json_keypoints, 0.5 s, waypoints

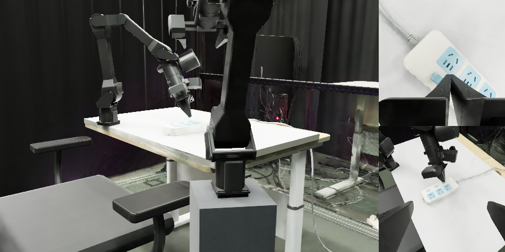R 136 -58 289, 30 72 -62, 92 -38 1, 86. L 217 146 58, 13 -51 -85, -60 -72 34, 0. Camera -394 -893 260, 50 84 -20, 86 -51 0
{"right": {"points": [100.0, -144.4, 363.5, 87.4, -37.5, 288.5, 185.4, -77.8, 289.5]}, "left": {"points": [201.4, 207.0, 159.7, 210.7, 138.6, 61.1, 222.8, 153.0, 54.2]}}

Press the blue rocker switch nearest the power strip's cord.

{"right": {"points": [99.8, -144.4, 363.6, 87.1, -37.5, 288.6, 185.2, -77.7, 289.6]}, "left": {"points": [201.5, 209.2, 150.4, 210.7, 140.7, 51.9, 222.8, 155.1, 45.0]}}
